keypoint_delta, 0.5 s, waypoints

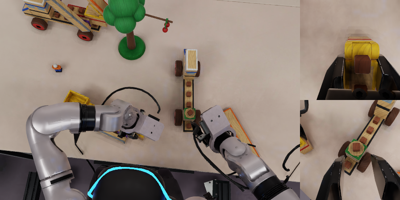R 131 785 163, -41 65 64, 85 1 53, 33. L -33 876 147, 22 97 -12, -41 -2 -91, 31. Camera 917, 0 96 27, 100 0 0

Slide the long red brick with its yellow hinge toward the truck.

R500500500496500497503500502 L528496483524501544490499490
